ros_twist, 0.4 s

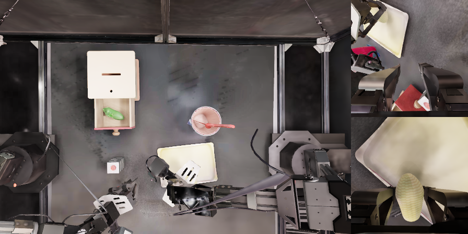R -68 -69 25, -9 -15 -99, 82 -57 1, 38. L -57 102 98, 36 -48 -80, -30 75 -59, 30. Camera 148 0 826, 0 -4 -100, 0 -100 4

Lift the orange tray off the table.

right_twist: {linear: {x: 0.000, y: -0.003, z: 0.070}, angular: {x: 0.00, y: 0.00, z: 0.00}}
right_gripper: {position: 0.000}
left_twist: {linear: {x: -0.002, y: -0.001, z: 0.001}, angular: {x: 0.00, y: 0.00, z: -0.01}}
left_gripper: {position: 0.029}
